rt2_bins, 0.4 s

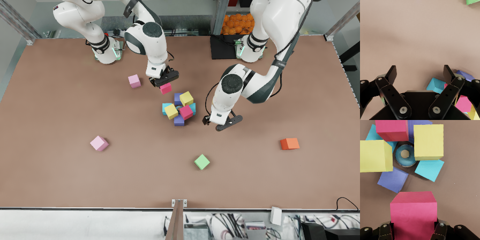R 350 -78 175, 3 1 -100, 47 -88 1, 53. L 556 203 145, 2 3 -100, 42 -91 -2, 88. Camera 830 28 935, -33 -2 -94, 0 100 -2

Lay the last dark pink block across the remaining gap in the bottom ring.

0 145 148 96 128 129 128 217 154 212 121 128 128 110 1
